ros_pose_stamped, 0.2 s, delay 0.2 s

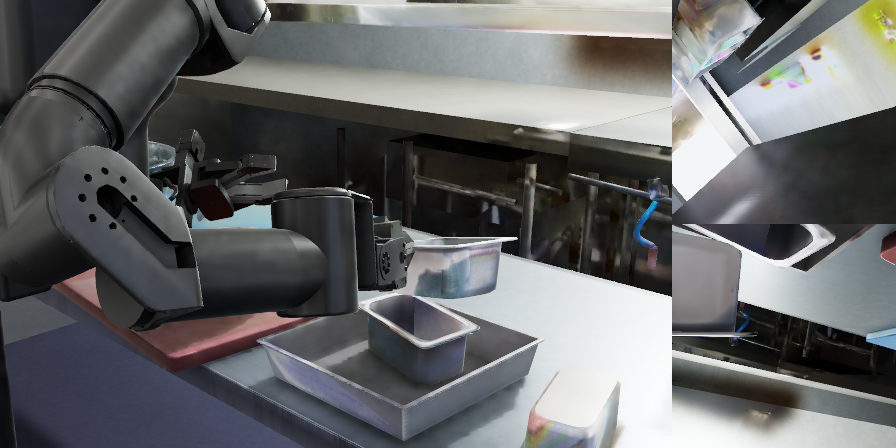R 291 -246 198, 91 37 -20, 12 24 96, 1. L 316 25 243, 58 -78 25, -58 -18 79, 45. Camera -495 -894 533, 69 67 -29, 70 -72 0
right_pose: {position: {x: 0.2915, y: -0.2456, z: 0.1978}, orientation: {x: 0.373, y: 0.680, z: 0.491, w: 0.397}}
right_gripper: {position: 0.0009}
left_pose: {position: {x: 0.3155, y: 0.0247, z: 0.2432}, orientation: {x: 0.614, y: 0.007, z: 0.461, w: 0.640}}
left_gripper: {position: 0.0449}

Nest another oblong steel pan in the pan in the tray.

right_pose: {position: {x: 0.2922, y: -0.2009, z: 0.1534}, orientation: {x: 0.334, y: 0.628, z: 0.556, w: 0.430}}
right_gripper: {position: 0.0000}
left_pose: {position: {x: 0.3155, y: 0.0246, z: 0.2433}, orientation: {x: 0.614, y: 0.007, z: 0.462, w: 0.640}}
left_gripper: {position: 0.0456}
